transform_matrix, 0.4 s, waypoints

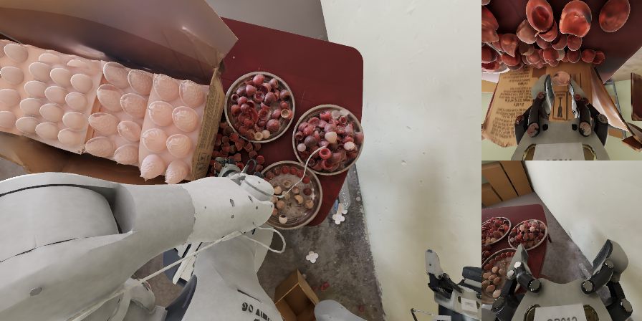R 456 -350 297, 92 25 -29, 25 -97 -2, 126. L 312 238 89, 0 46 -89, -99 -10 -6, 30. Camera 389 200 704, -3 -2 -100, 53 -85 0
right matrix: 0.287 0.253 0.924 0.456 0.058 -0.967 0.247 -0.350 0.956 -0.017 -0.293 0.297; gripper: 0.126
left matrix: 0.118 -0.993 0.000 0.312 -0.880 -0.105 0.463 0.238 -0.460 -0.055 -0.886 0.089; gripper: 0.030

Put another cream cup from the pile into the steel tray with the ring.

left matrix: 0.157 -0.984 0.084 0.318 -0.969 -0.137 0.203 0.078 -0.188 -0.113 -0.976 0.088; gripper: 0.024
